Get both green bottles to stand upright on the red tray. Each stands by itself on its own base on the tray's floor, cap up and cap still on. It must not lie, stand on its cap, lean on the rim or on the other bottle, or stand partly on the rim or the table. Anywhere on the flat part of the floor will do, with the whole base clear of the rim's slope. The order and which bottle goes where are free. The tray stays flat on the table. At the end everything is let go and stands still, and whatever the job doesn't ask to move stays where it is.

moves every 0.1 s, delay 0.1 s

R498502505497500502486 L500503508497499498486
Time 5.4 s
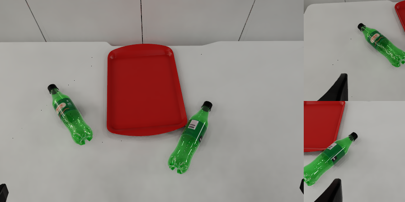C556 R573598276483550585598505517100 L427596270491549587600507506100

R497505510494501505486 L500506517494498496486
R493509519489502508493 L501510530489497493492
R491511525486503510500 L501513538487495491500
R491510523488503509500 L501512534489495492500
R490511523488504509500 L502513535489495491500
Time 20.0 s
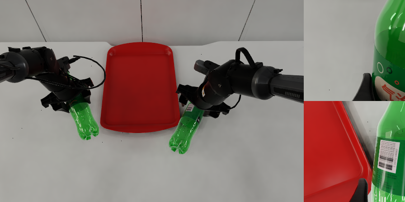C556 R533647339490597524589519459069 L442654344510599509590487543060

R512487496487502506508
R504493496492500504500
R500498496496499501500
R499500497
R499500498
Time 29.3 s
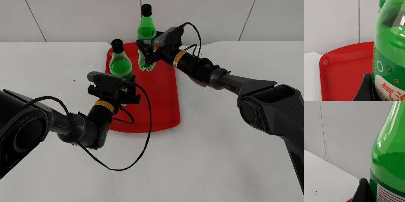C556 R493628397427497568568502573060 L478635359523520595597501476060

R500498500
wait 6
R500504500 L500505499
R500508500 L500510499
R500511500 L500512500
R500515500 L501510500
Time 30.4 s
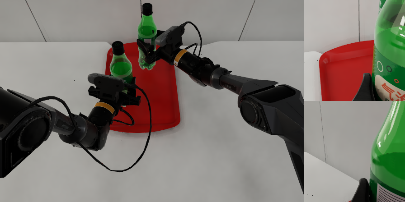C556 R493627398427496568568502573060 L478637359523520595597501476060

R500516500 L501507500
R501514501 L501505501
R501512501 L502504501
R501511501 L502503501
R501510501 L502503502
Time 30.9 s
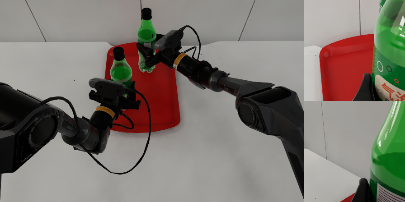C556 R493631397427496568568501574060 L477640359523520595597502477060

R501510501 L502503502
R502508501 L502503501
R502507501499501500533 L502503501499501499533
R501506501499501500533 L502503501499501499533
R501506501499501500520 L502502501499501499522
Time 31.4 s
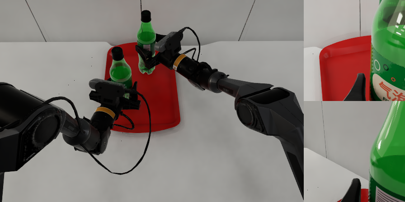C556 R492632397427496568568501574080 L477641359523519595597502477079

R501506501
R501506501
R501506500
R501504500
R500502500
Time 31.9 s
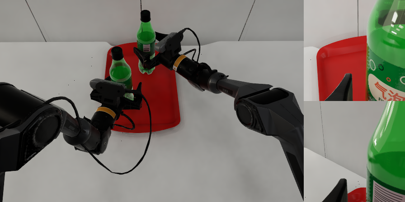C556 R493633397427496568568501573091 L478641359524519595597501476092

hold
hold
hold
R504498496 L498496494
R508494492499499500500 L497491489
R515483483 L493482476499500500500
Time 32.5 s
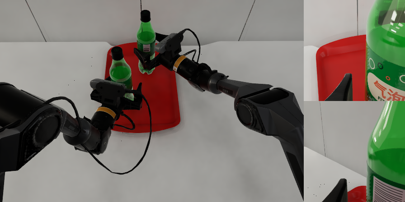C556 R493634397427498568568502573091 L478641359524520595597501476092

R522470477 L490473467
R527461472 L489468460
R529458469503500501500 L486466458
R520470478 L489476471
R510482488 L493487485
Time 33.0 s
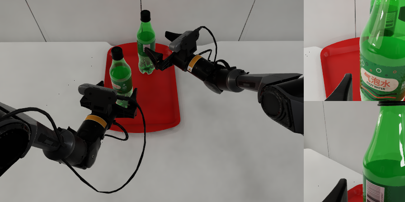C556 R503624388427498568568503573091 L475631346525521594597500474092

R502492496 L496495494
R499496497 L497497496
R499496498 L497497497
R499496498 L497497497
R499497499 L498497498
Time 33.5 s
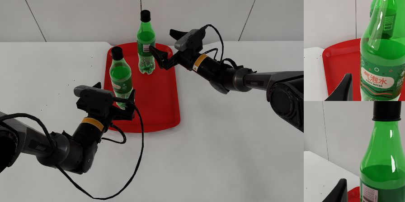C556 R505621387427497569569502573091 L474629344525521595597500475092

R499498499 L499498499
hold
hold
hold
hold
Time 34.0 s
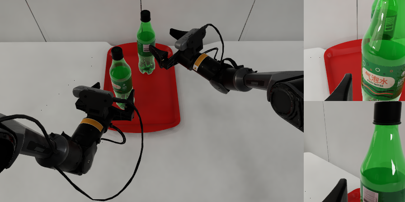C556 R505620387427497569569502573091 L474629343524521595597500475092

hold
hold
hold
hold
hold
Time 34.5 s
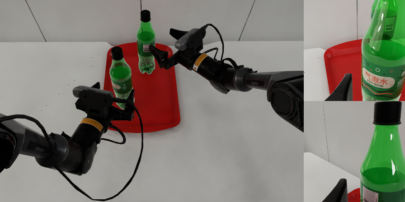C556 R505620387427497569569502573091 L474628343524521595597500475092

hold
hold
hold
hold
hold
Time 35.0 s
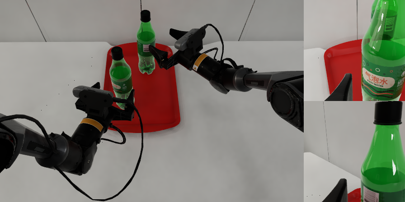C556 R505620386427497569569502573091 L474628343524521595597500475092

done
